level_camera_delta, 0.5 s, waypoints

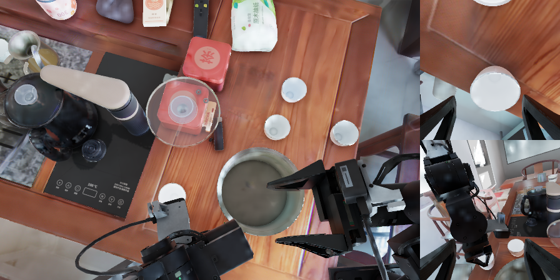R 102 399 -4, -100 0 -6, -6 27 96, 73. L -47 566 -85, -4 100 -2, 96 4 28, 72. Camera 630, 1 97 24, 100 -1 0

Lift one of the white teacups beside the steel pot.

R500500500500500500499 L507516502502499497499
